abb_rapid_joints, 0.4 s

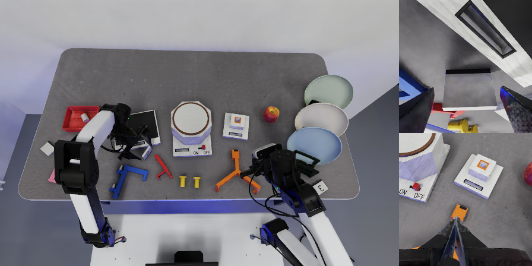R joints 21 47 52 -48 1 -1, 244 -217 210, 67 24 -70, 33 -94 0, 0. L joints -6 117 84 -68 27 -62, 322 182 38, -26 -44 -86, 86 -51 0, 69. Camera -1 -6 942, 41 -4 -91, -2 -100 3
T_ROB_R: MoveAbsJ [21.4,46.6,51.7,-47.9,1.4,-0.7], vmax, fine, tool0;
T_ROB_R: g_MoveTo 0.0;
T_ROB_L: MoveAbsJ [-5.8,117.5,83.8,-67.9,27.5,-61.8], vmax, fine, tool0;
T_ROB_L: g_MoveTo 68.8;

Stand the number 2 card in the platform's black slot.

T_ROB_L: MoveAbsJ [-6.7,111.9,90.1,-75.0,20.3,-64.7], vmax, fine, tool0;
T_ROB_L: g_MoveTo 69.8;
